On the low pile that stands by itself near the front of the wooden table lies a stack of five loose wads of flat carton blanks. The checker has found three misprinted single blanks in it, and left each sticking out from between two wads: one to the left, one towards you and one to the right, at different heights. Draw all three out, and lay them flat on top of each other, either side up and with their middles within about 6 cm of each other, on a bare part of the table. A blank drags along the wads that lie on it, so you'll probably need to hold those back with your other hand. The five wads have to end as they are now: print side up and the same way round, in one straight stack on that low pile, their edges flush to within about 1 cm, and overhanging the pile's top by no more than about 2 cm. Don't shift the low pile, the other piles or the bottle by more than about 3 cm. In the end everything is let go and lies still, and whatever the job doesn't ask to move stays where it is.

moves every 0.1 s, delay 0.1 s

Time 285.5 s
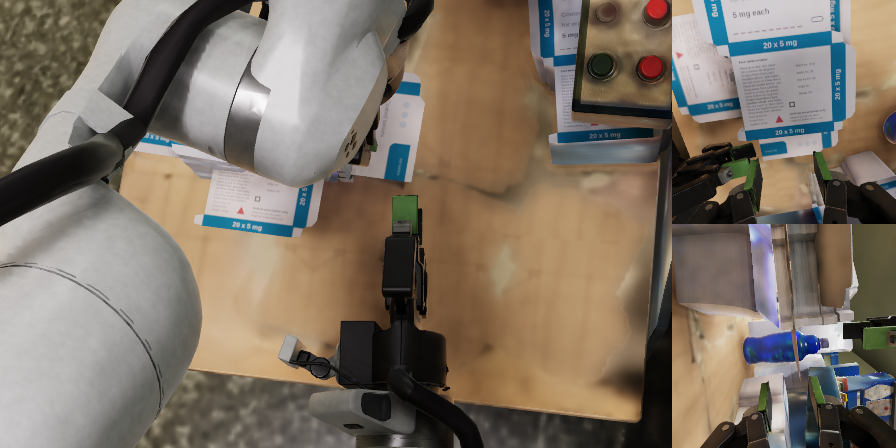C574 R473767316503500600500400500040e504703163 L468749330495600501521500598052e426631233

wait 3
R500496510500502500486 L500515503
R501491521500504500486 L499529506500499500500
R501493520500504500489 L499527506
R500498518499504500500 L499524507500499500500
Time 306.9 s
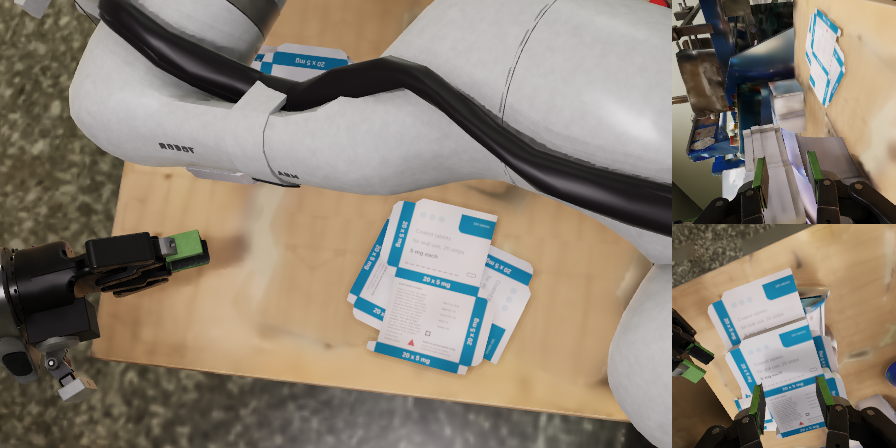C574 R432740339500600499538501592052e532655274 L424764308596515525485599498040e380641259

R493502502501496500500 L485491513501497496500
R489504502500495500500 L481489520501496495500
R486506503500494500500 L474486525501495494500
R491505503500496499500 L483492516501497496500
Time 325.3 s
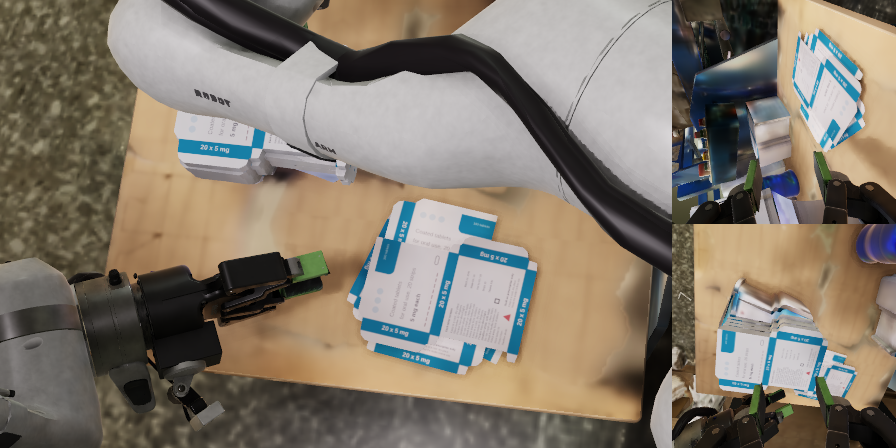C574 R448728343499600499599501515052e538646265 L454772301591531527470595491052e399635257

hold
hold
hold
hold
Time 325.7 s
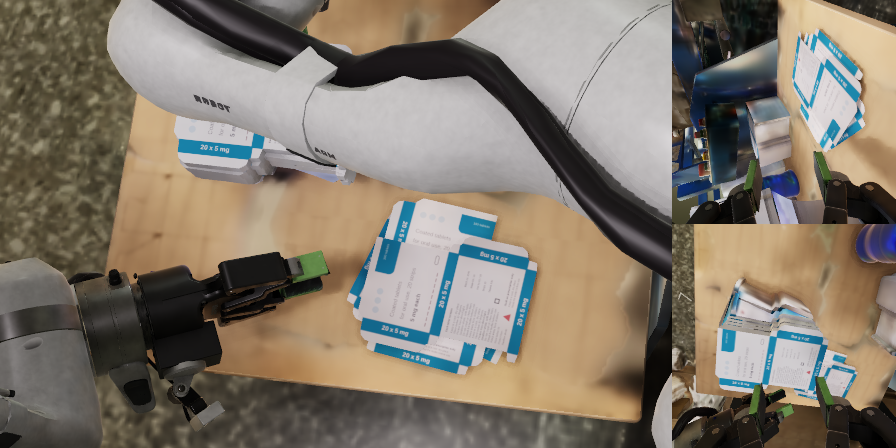C574 R449727343499600499599501514052e538645265 L454772301591531527470595491052e399635257

hold
hold
hold
hold
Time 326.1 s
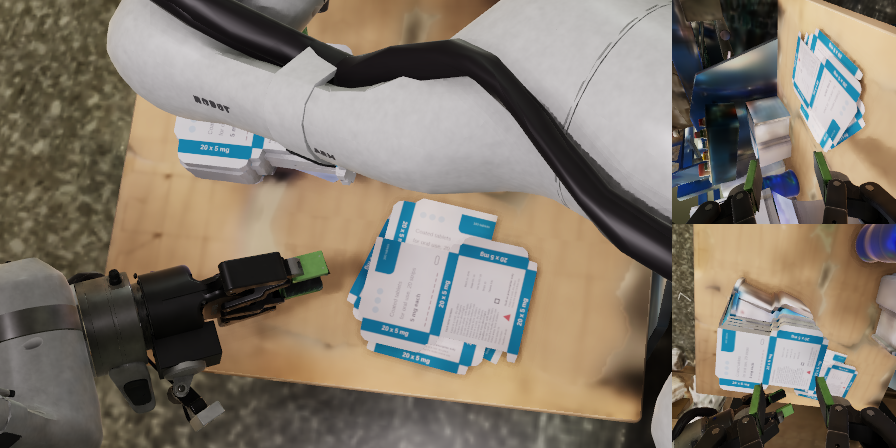C574 R448728343499600499599501514052e538645265 L454772301591531527470595491052e399635257

hold
hold
hold
hold
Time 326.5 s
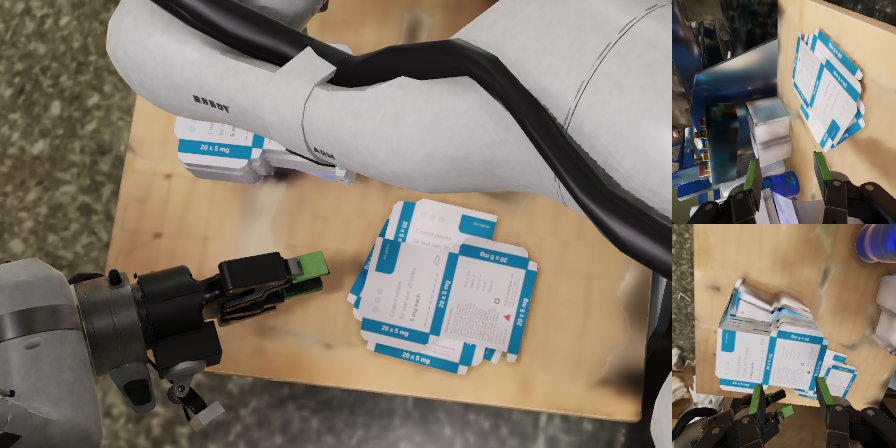C574 R448728343499600499599501514052e538645265 L454772301591531527470595491052e399635257

hold
hold
hold
hold
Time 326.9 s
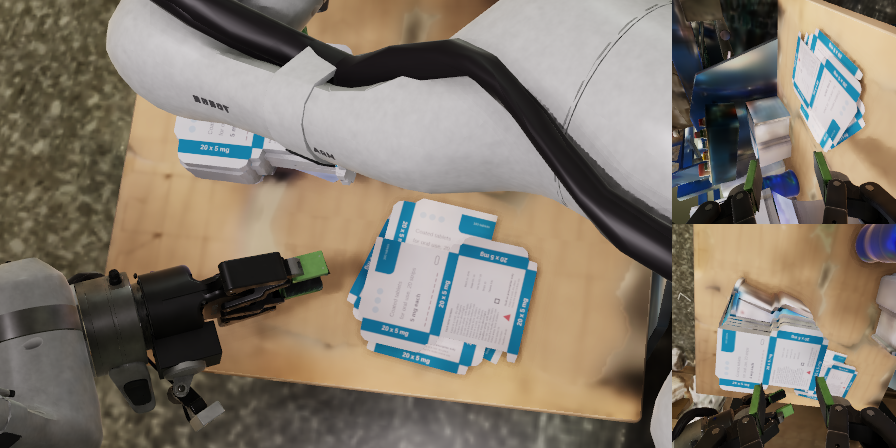C574 R448728343499600499599501514052e538645265 L454772301591531527470595491052e399635257

done
